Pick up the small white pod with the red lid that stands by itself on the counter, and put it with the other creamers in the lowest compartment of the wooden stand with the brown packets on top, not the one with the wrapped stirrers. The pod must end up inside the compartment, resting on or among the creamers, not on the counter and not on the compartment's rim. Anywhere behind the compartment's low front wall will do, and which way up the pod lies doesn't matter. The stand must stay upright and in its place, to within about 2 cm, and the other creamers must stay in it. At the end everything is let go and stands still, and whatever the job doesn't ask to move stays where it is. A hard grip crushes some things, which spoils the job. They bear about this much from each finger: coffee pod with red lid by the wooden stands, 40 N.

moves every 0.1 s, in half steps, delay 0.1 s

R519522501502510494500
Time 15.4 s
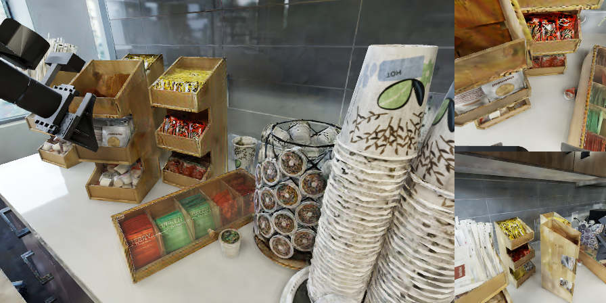C525 R422553376540569561584500445074

R537546505507518488500
R554570505509526484491
R568578509508534482491
R573560513510534480500
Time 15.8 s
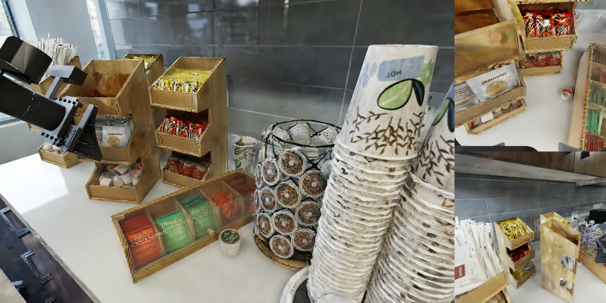C525 R424561375545566560581498441066

R576554516514536478496
R577552513517536475494
R570548510516536476500
R570552508516536476496
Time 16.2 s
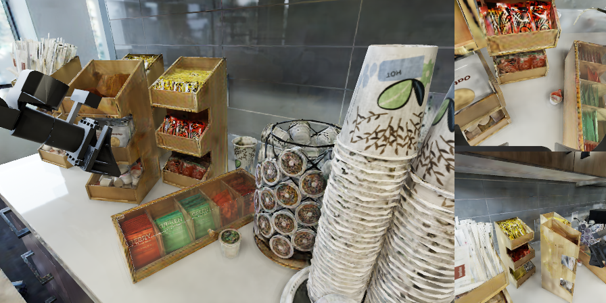C525 R433572378559560554571493430060

R573552511516538476494
R568554509514536478500
R570560510514536478496
R568568513511536479495
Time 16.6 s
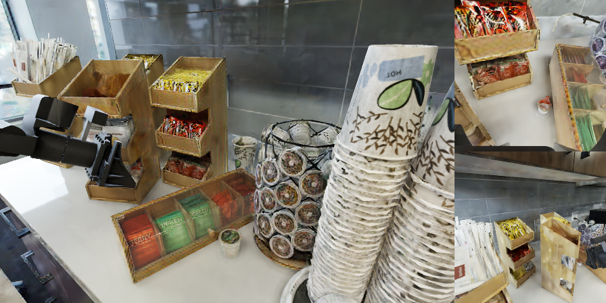C525 R442579379573548549560491420054

R564576514510534482500
R547562507505526489500
R540550504506522490494
R534542506506520490494
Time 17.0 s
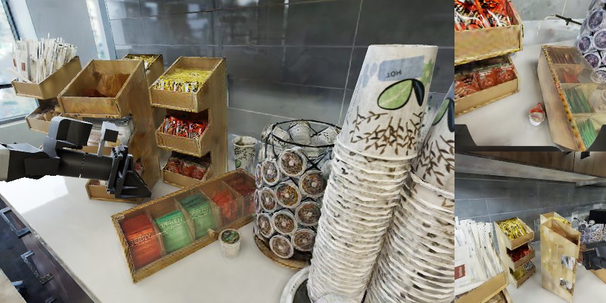C525 R449587381582540541548490413049

R531548504504520491500
R525560502500518496500
R519560495498516499500
R515554495498514499500
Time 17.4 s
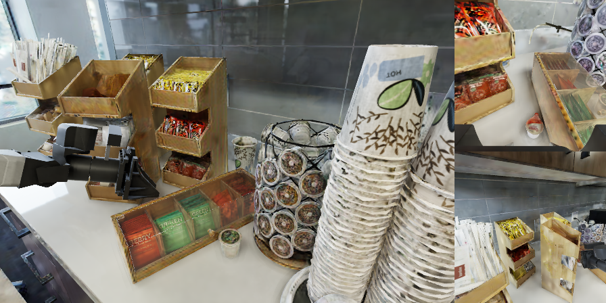C525 R454589383587533537542491409045

R513552495498514499500
R513554495496512500500
R510558496495512502500
R507558494493510501500
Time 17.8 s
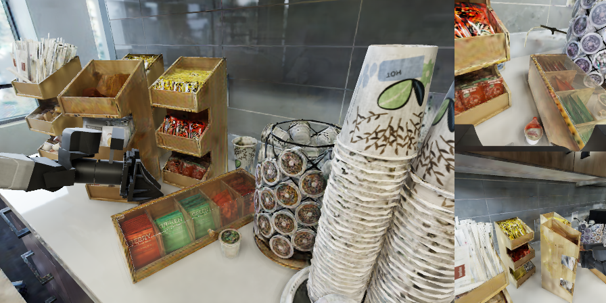C525 R457590384589529534537493408045

R501552492492508503500
R498548490492506503500
R498546490491506505500
R495548491491504505500
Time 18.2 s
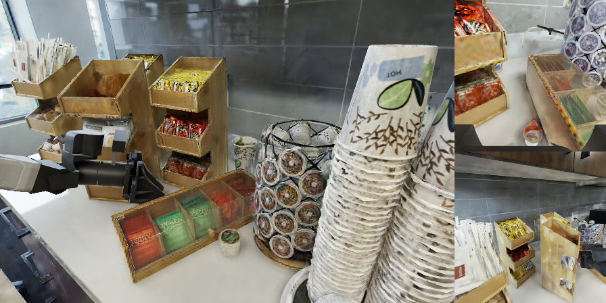C525 R458591384591528532535493407045

R495550491491504507500
R494546493491502507500
R495530496494502504500
R497512497
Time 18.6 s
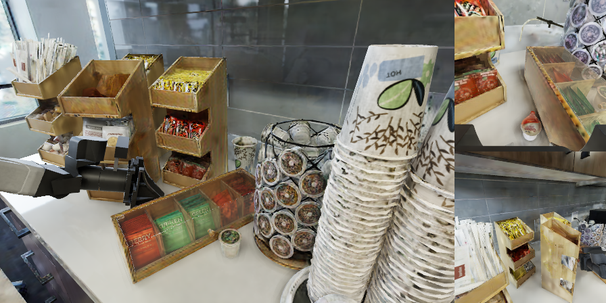C525 R458596383590531530534491406045

hold
hold
hold
R521506507501508498500
R540514513501514498500
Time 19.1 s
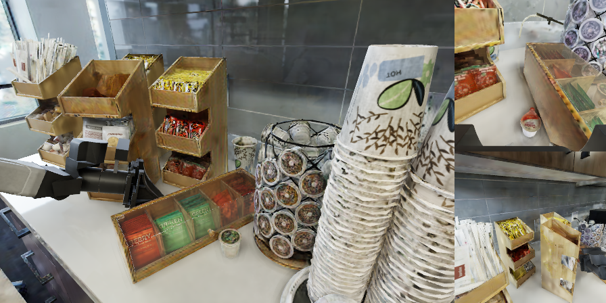C525 R457597383591531529533490406045

R541512515503514497500
R545502517506514492500
R546484515512512488500
R551476517513512484500
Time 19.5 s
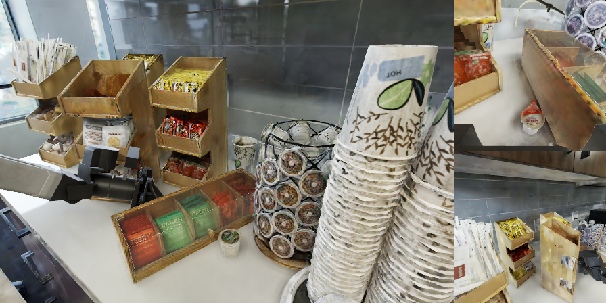C525 R460605384591534523529486405045

R542472513512508488500
R538472512510506487500
R534472512510504487500
R536476513508504486500
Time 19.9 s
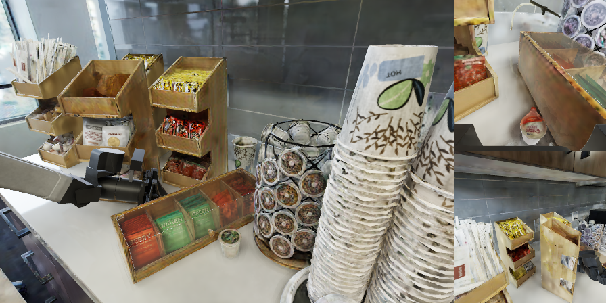C525 R464606385593530521525489404045

R534480512505504487500
R535482510505504487500
R533484509503502488500
R530486506502502490500
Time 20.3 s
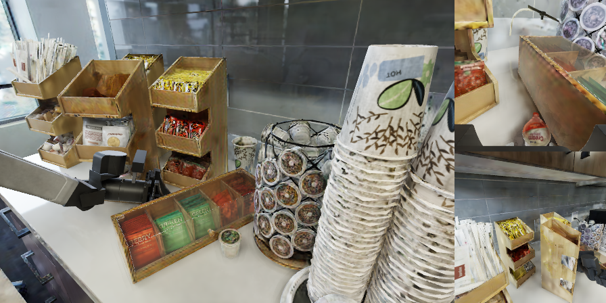C525 R466607387595525520523491403045

R526484505499502491500
R523484501499502493500
R520484500
R520486500
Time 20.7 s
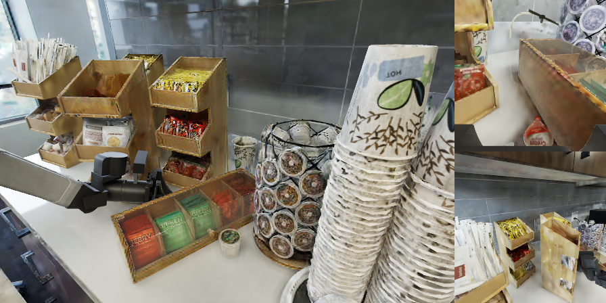C525 R467607388595523520523491403045

R520486500
R515486500
R510486502
R503490503
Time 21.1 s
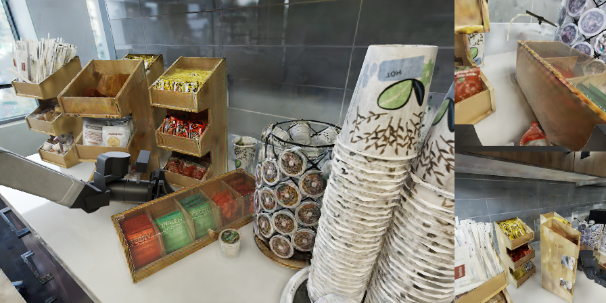C525 R470606387596522519522490403045

R500494504
hold
hold
hold
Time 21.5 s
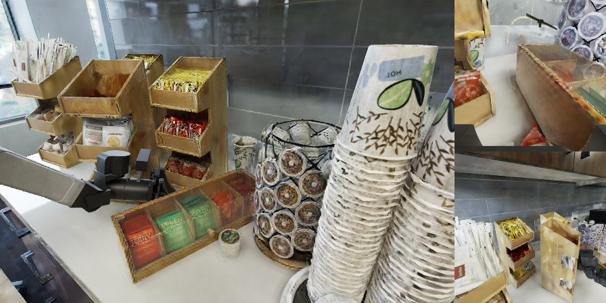C525 R470605387596521519522490403045

R499500502502498501495
R499500502502498501495
R499500502502498501489
R499500502502498501489
R499500502502498501489
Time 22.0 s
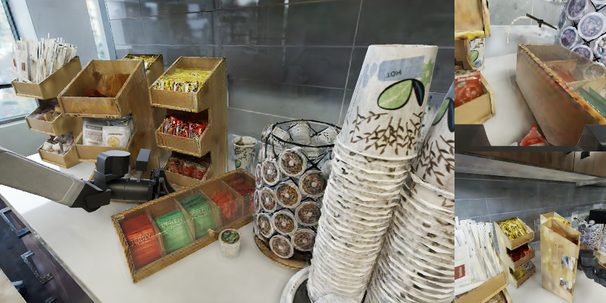C525 R470605387596521519522490403032

R497500501502498501489
R499500502502500501495
R497500501500498500490
R499500502500498500495
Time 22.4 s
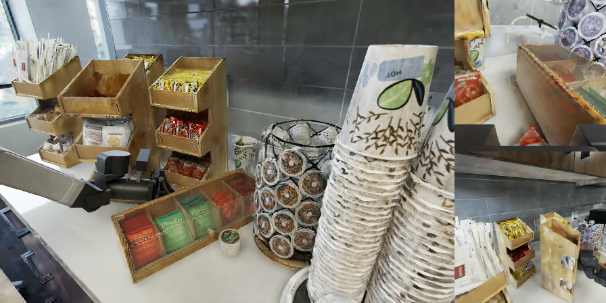C525 R470605387596521519522490403026

R497500501500498500495
R489490500500496500495
R481480499500494500505
R460462496500482500500
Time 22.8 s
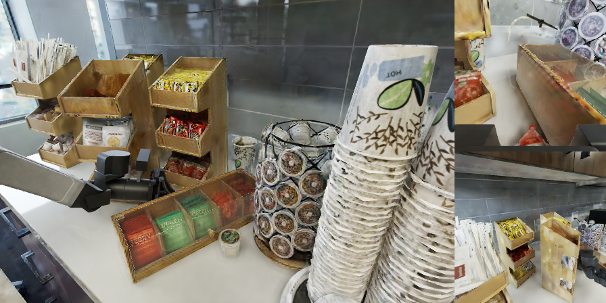C525 R470605388596521520522490403026

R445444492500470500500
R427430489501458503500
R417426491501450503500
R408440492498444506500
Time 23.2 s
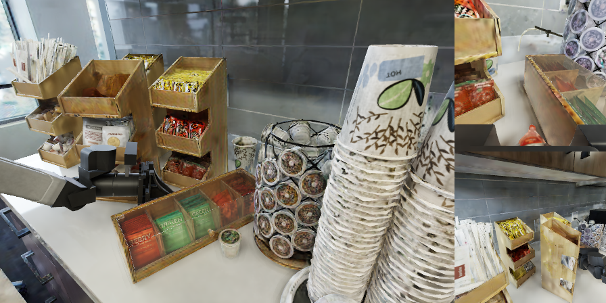C525 R464596387593519533534494406026

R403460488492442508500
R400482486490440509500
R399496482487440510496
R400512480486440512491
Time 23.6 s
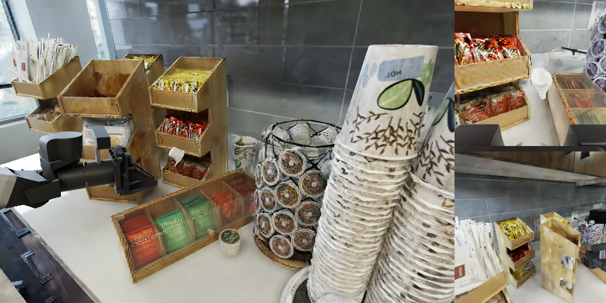C525 R451582386580515558559499419018

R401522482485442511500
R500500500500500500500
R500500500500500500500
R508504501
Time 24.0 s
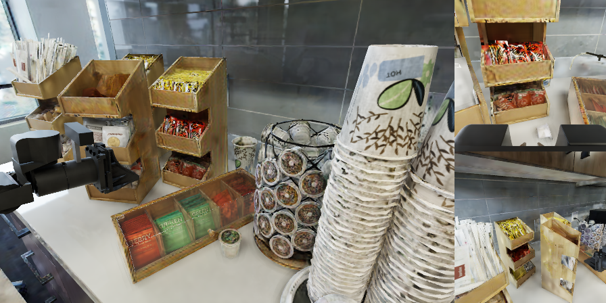C525 R443579385568515572572500431014

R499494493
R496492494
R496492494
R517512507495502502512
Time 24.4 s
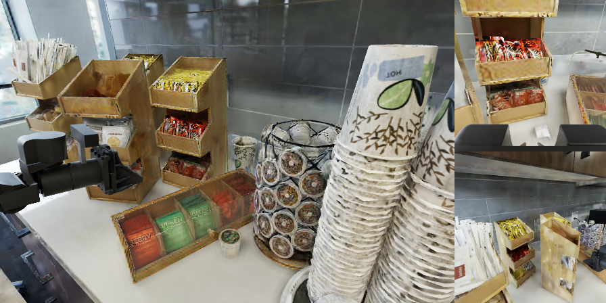C525 R444580385569516571572500430014

R536532517491504507512
R535530519491504507506
R545544523488502508509
R547548526485502509510
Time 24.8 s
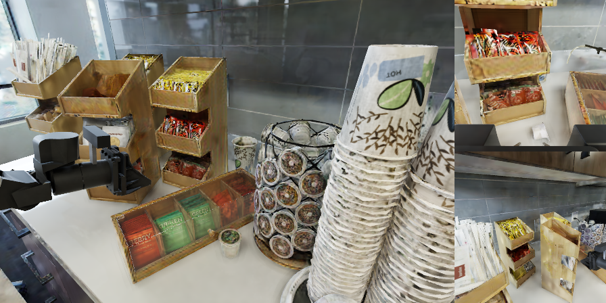C525 R448584387570520569571499429028

R549544529486502507506
R552554531484502508508
R549560529481500509509
R547558528481500509505
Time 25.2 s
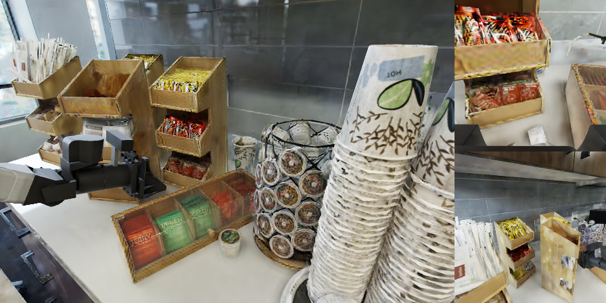C525 R456590392570526567569499428044

R541558521483500510500
R531554515484500508500
R526552511486500507500
R520548509487498505500
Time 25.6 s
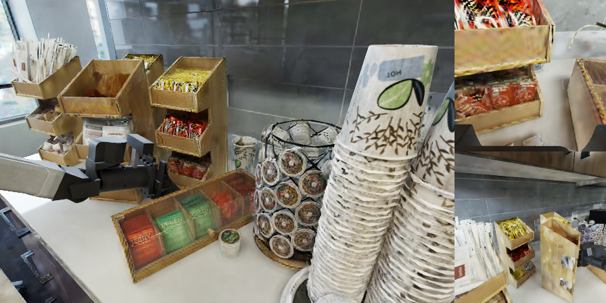C525 R462596396570531565569498427046

R517542507487498505500
R515534506490498504500
R515528506492498503500
R513530505492498503500
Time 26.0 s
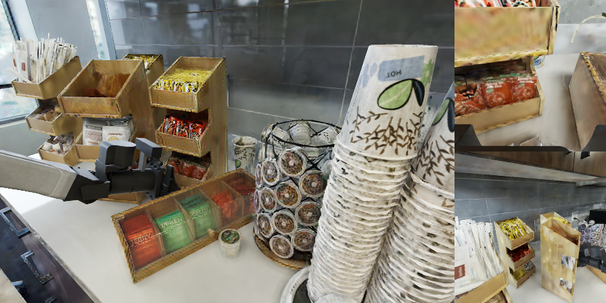C525 R465600398569534564569497427046

R514532504492498503500
R513532505493498501500
R511524505
R509516504
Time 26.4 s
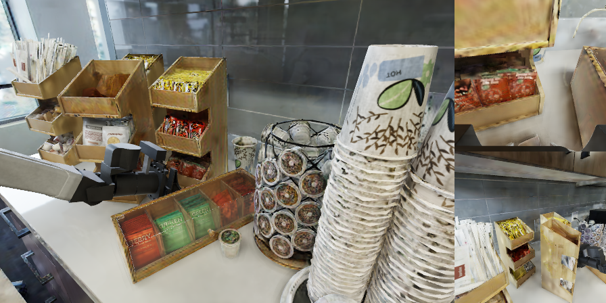C525 R466604398568536564569497428046

R509508504
R509504504
R509504504
R507504503
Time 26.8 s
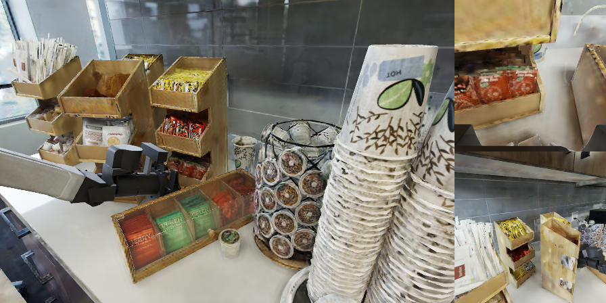C525 R466604399568536564569496428046

R504506502
hold
hold
hold
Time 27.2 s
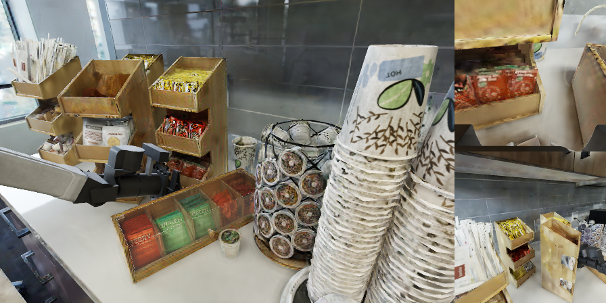C525 R467605399568537563570495428046

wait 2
R501502503
R503504508
R502504505500502500494
R500504504500502500494
R497502501500502500488
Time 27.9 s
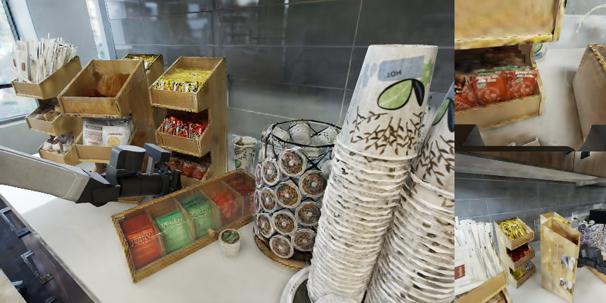C525 R468606399568537564570495428040

R497502501500502500488
R497502501500500500488
R497502501500500500488
R497502501500500500488
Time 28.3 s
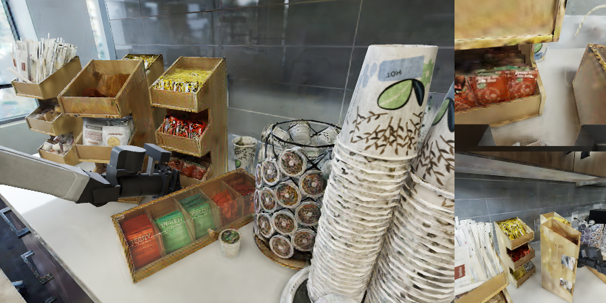C525 R468605400568536564570495428031

R498502499499502502488
R498502499499502502504
hold
hold
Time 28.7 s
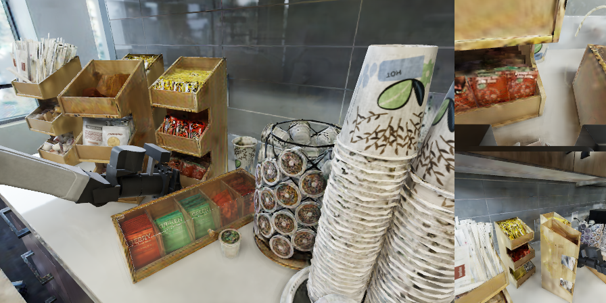C525 R468605400568536564570495428030

hold
hold
hold
hold
hold
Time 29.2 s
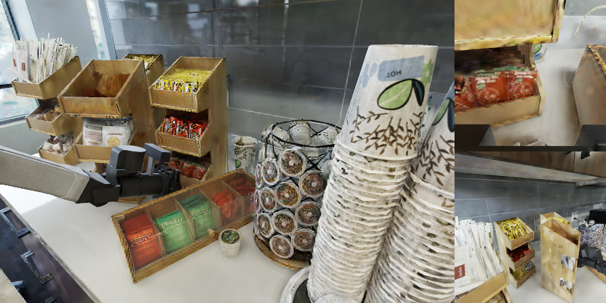C525 R468605399568536563569495428030

hold
hold
hold
R489492495
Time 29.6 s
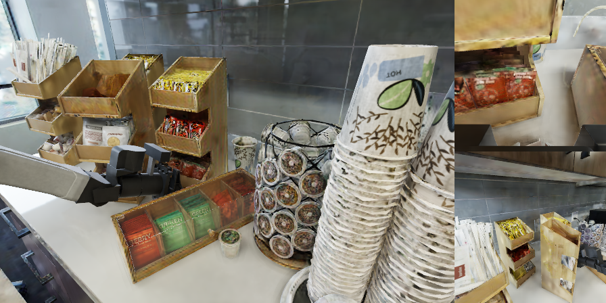C525 R468605399569536563569495428030

R480480490500498500500
R462456477503498497500
R440434466506496496500
R419416451509492493500
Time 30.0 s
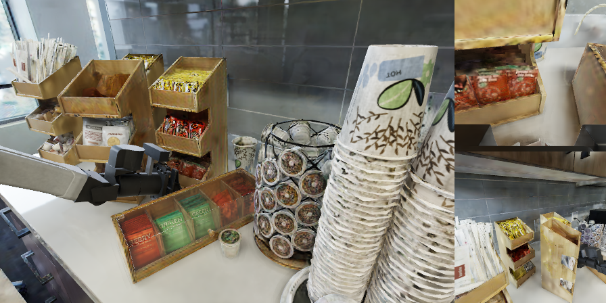C525 R466604399568537563569495428030

R411406443515490491500
R412422441514484493500
R414444447512476496500
R421468456509472499500
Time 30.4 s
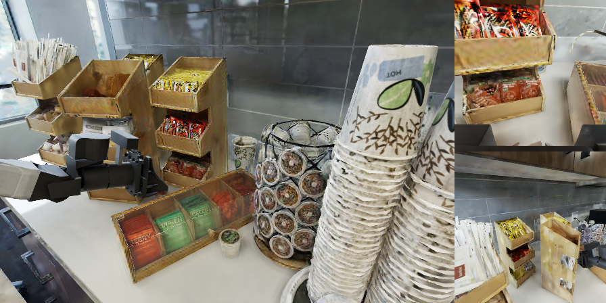C525 R454589391568528568572496430030

R415484460506464502500
R410492462505458504500
R420496464503462503500
R421502476502460501500
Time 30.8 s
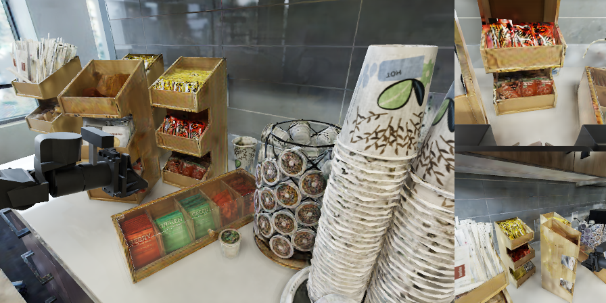C525 R443584386557525578581501441030

R425510488500460500500
R430518490498462499500
R439518490496466498500
R453514489497474497500
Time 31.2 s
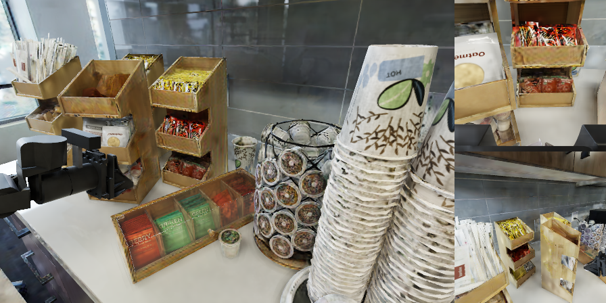C525 R434583385544524587589503454030

R458510491500476496500
R464510492500478496500
R466512494500478496500
R466508494500478496500
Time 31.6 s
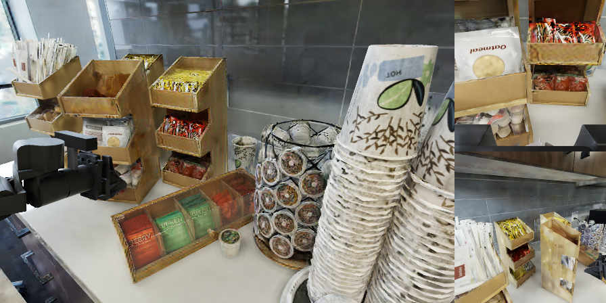C525 R429584386536524590593503462030

R466508492500478496500
R468510493500478496500
R473510491500484496500
R479510487500488496500
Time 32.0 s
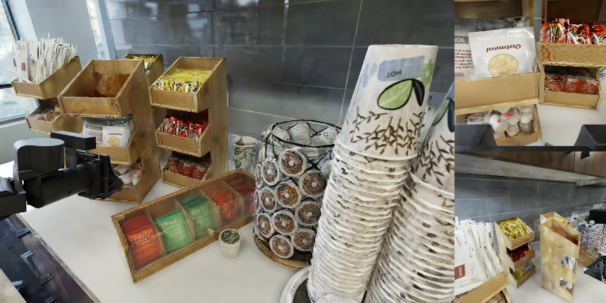C525 R427584387529524593595504469030

R484510487500492496500
R486510488500492496500
R488508486500494496500
R488506486500494496500
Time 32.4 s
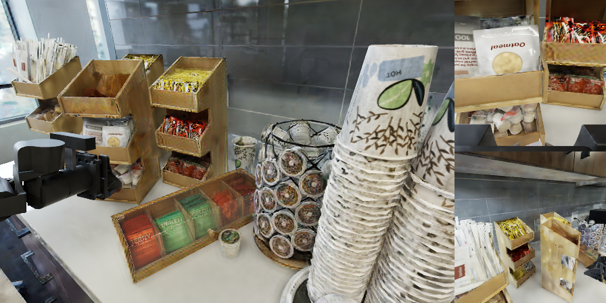C525 R426585387527524593596504471030

R491504490502494496500
R496498494502496496500
R496496498
R500496500
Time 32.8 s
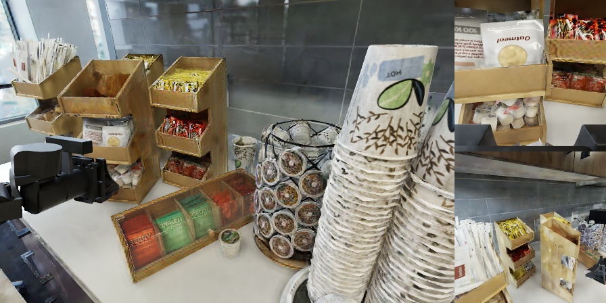C525 R424586385525524594596503474030

hold
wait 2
R500500530503494499500
R497502559503488499500
R501508585505482498500
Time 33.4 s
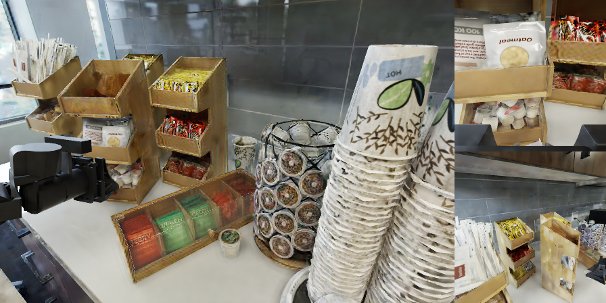C525 R424586386524524594597502475030

R504504595505480498500
R509484582509484493500
R514476571512490492500
R511476561512494492500
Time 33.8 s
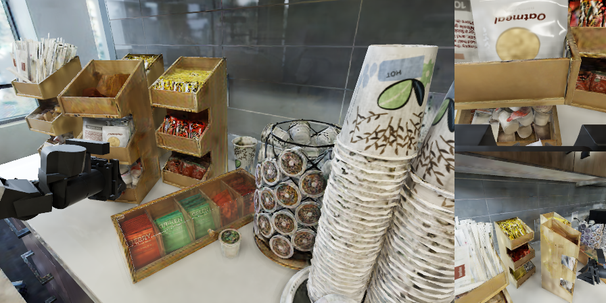C525 R424592396516526595598504483030

R510486554509496493500
R509496545507498494500
R510498539506500496500
R513498536506502496500
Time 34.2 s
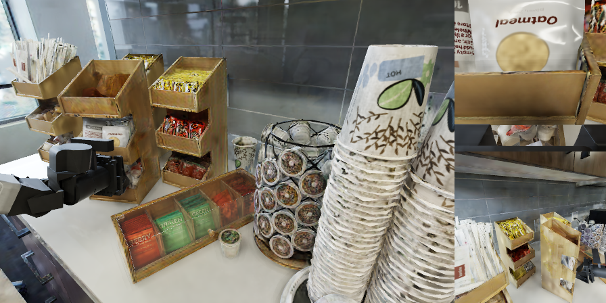C525 R424592401513523596599503486030

R511500531
R511506526
R510512522
R509516519
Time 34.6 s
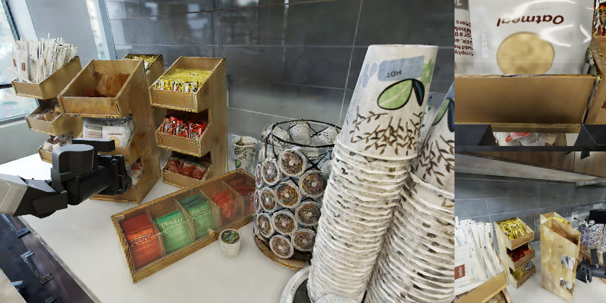C525 R424593403513521597599501487030

R508516516
R507514514
R505514513
R504514512
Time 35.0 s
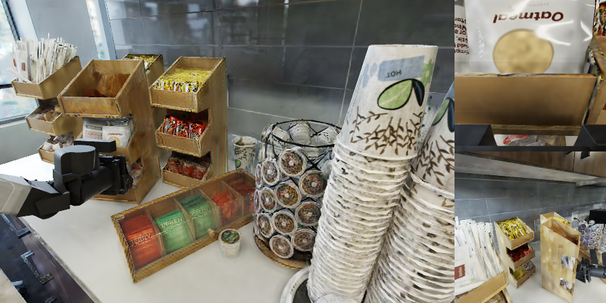C525 R425593404513520597599501487030

R504514510
R504514510
R505512509
R504508506
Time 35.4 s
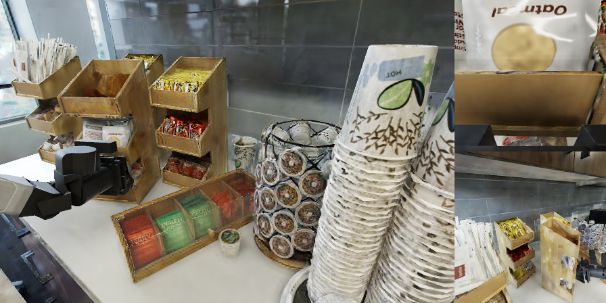C525 R425594405513521597599501487030

R503502503
hold
hold
hold
